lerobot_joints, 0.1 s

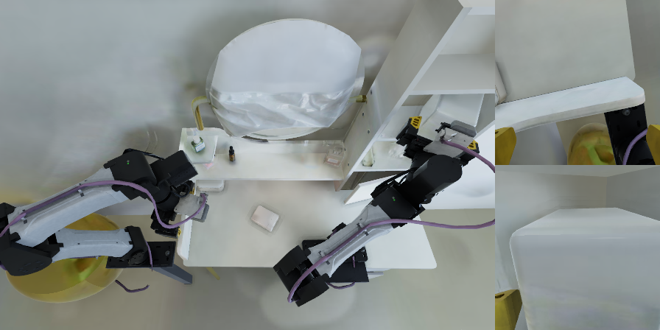R joints -58 34 40 1 -26 3, 197 -489 388, 84 -53 12, -53 -85 1, 93. L joints -60 64 64 -82 8 43, 72 142 190, -5 -19 -98, -97 23 0, 94. Camera -172 -37 878, 50 0 -87, -1 -100 -1
{"right_j1.pos": -58.4, "right_j2.pos": 33.6, "right_j3.pos": 39.9, "right_j4.pos": 0.8, "right_j5.pos": -26.0, "right_j6.pos": 2.6, "right_grip.pos": 99, "left_j1.pos": -59.7, "left_j2.pos": 63.8, "left_j3.pos": 64.1, "left_j4.pos": -82.2, "left_j5.pos": 7.9, "left_j6.pos": 42.7, "left_grip.pos": 99}

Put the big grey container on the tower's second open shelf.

{"right_j1.pos": -58.6, "right_j2.pos": 33.0, "right_j3.pos": 38.7, "right_j4.pos": 3.1, "right_j5.pos": -25.6, "right_j6.pos": 3.6, "right_grip.pos": 72, "left_j1.pos": -59.7, "left_j2.pos": 63.8, "left_j3.pos": 64.1, "left_j4.pos": -82.2, "left_j5.pos": 7.9, "left_j6.pos": 42.7, "left_grip.pos": 100}
